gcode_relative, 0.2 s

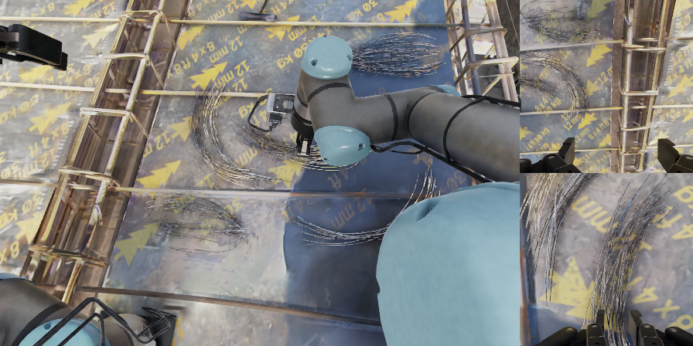R 487 -6 40, 4 8 -100, 100 -3 4, 30. L 370 366 423, 46 2 -89, 1 100 3, 87. Camera 79 1 767, 41 10 -91, 13 -99 -6

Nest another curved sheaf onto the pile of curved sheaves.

T1 G91 G1 X1.9 Y27.1 Z29.4 A-1.4 B0.2 C-7.8 S30.2
